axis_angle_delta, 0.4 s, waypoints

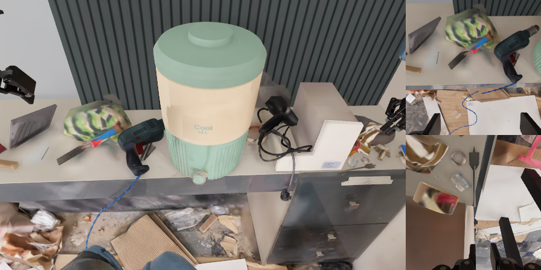R 554 -617 190, -13 53 -84, -98 -21 2, 20. L 371 367 428, 47 -1 -88, 1 -100 2, 88. Camera -109 0 774, 74 -4 -68, -3 -100 3

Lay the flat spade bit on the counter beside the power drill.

right position: 0.5 0.1 -16.1; rotation: -0.97 -0.20 -0.09 7.3; gripper: 2.0
